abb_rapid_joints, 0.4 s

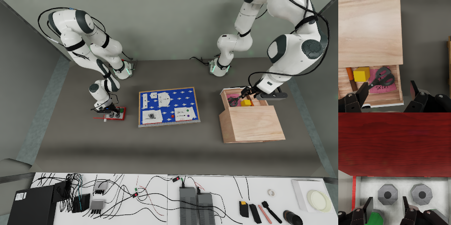R joints 0 12 0 -150 -5 175 7, 485 -515 49, 21 0 -98, -3 -100 -1, 52. L joints -12 -12 9 -115 2 104 -3, 502 505 396, 0 0 -100, 0 -100 0, 72. Camera 833 38 1054, -33 -4 -94, 0 100 -4
T_ROB_R: MoveAbsJ [0.1,12.1,-0.3,-150.4,-4.7,174.9,7.1], vmax, fine, tool0;
T_ROB_R: g_MoveTo 52.4;
T_ROB_L: MoveAbsJ [-11.8,-11.5,9.1,-115.3,1.5,104.2,-3.3], vmax, fine, tool0;
T_ROB_L: g_MoveTo 72.3;

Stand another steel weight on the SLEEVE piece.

T_ROB_R: MoveAbsJ [1.0,12.6,-1.0,-149.9,-5.4,174.6,7.8], vmax, fine, tool0;
T_ROB_R: g_MoveTo 52.5;
